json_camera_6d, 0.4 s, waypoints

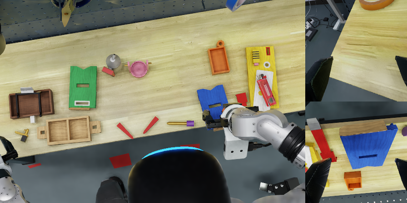R 168 27 979, -9 -10 99, -99 9 -8, 82. L -391 107 961, -56 -56 62, 83 -40 39, 82. Camera 1029, 0 -17 -99
{"right": {"position": [0.168, 0.027, 0.979], "rotation": [0.078, 0.992, 0.102, -0.993, 0.086, -0.080], "gripper": 0.082}, "left": {"position": [-0.391, 0.107, 0.961], "rotation": [-0.024, -0.731, -0.682, 0.829, -0.396, 0.394], "gripper": 0.082}}

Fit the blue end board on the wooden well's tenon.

{"right": {"position": [0.159, 0.033, 0.983], "rotation": [0.209, 0.968, 0.136, -0.976, 0.216, -0.037], "gripper": 0.082}, "left": {"position": [-0.391, 0.107, 0.961], "rotation": [-0.024, -0.731, -0.682, 0.829, -0.396, 0.395], "gripper": 0.082}}
